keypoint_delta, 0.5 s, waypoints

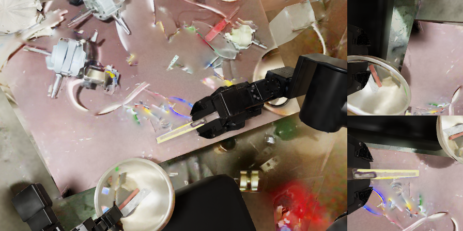R 257 828 180, -43 89 -18, -39 -1 92, 18. L 44 802 -39, 39 88 26, 71 -47 52, 12. Camera 863, 22 95 22, 97 -23 0

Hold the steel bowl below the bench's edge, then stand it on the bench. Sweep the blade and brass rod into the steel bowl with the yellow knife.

R517519505491501518506501486 L452501605489505497507494510
